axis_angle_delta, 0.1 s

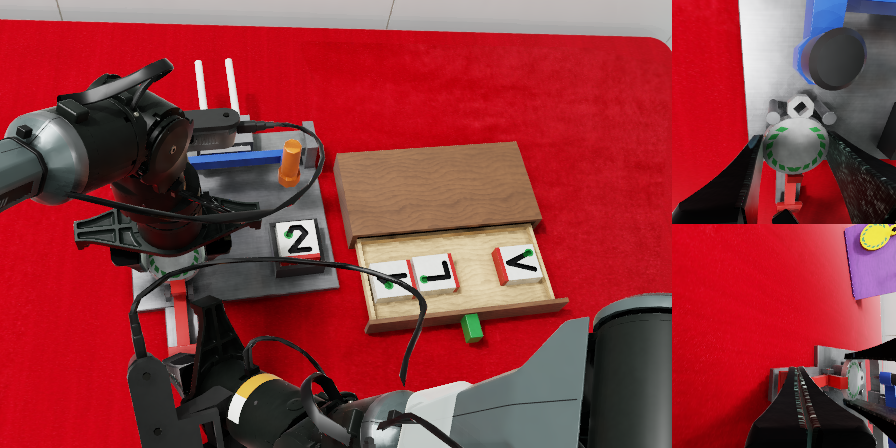R 209 44 34, 53 54 -65, 72 12 68, 0. L 323 47 39, 5 3 -100, 9 -100 -2, 55. Camera 4 4 690, 46 -17 -87, -11 -99 13

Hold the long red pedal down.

right rotation: 0.75 -0.57 0.32 0.1
left position: 0.1 -0.1 -0.2; rotation: -0.49 0.32 0.81 0.4; gripper: 4.2
